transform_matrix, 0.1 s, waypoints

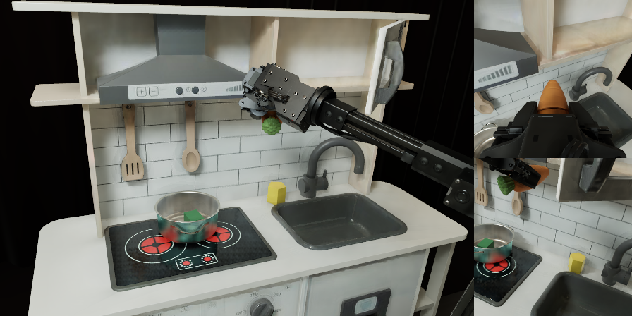R 344 26 239, 74 -48 -47, -52 -85 4, 37. Camera -210 351 410, 84 -40 -37, -42 -91 4
matrix: 0.420 -0.523 0.741 0.344 -0.219 -0.851 -0.477 0.026 0.881 0.038 -0.472 0.239; gripper: 0.037

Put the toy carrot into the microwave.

matrix: 0.379 -0.572 0.728 0.346 -0.246 -0.820 -0.516 -0.008 0.892 0.016 -0.451 0.260; gripper: 0.000
